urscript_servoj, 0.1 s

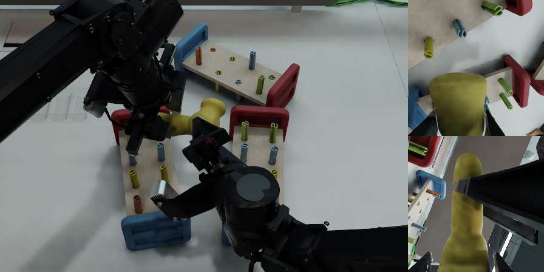R joints 57 89 41 43 38 -109, 330 -7 197, 94 31 -11, -2 39 92, 52. L joints -35 110 114 -73 4 -105, 361 46 189, 21 -25 -94, 91 -30 28, 37. Camera -114 1 746, 63 -1 -78, -1 -100 0
servoj([0.9941, 1.5466, 0.7071, 0.7448, 0.6704, -1.9075]) # right
rq_move(103) # right
servoj([-0.6052, 1.9252, 1.9951, -1.2809, 0.0643, -1.8274]) # left
rq_move(147) # left

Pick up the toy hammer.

servoj([0.9887, 1.5584, 0.7070, 0.7744, 0.6565, -1.9054]) # right
rq_move(225) # right
servoj([-0.6020, 1.9224, 1.9893, -1.2762, 0.0717, -1.8236]) # left
rq_move(255) # left
